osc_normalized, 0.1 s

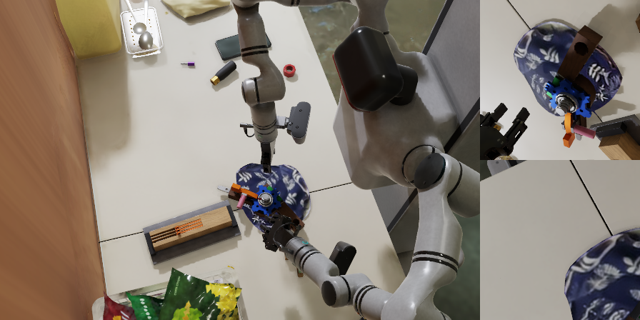R 222 -87 89, -10 4 -99, 40 92 -1, 53. L 276 109 146, 26 -72 -64, 58 65 -49, 19. Camera 436 542 1385, -9 -44 -89, -98 21 0

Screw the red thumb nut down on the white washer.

[-0.012, -0.039, -0.001, -0.006, 0.005, -0.007, -0.65, 0.000, 0.000, 0.000, 0.000, 0.000, 0.000, 0.41]
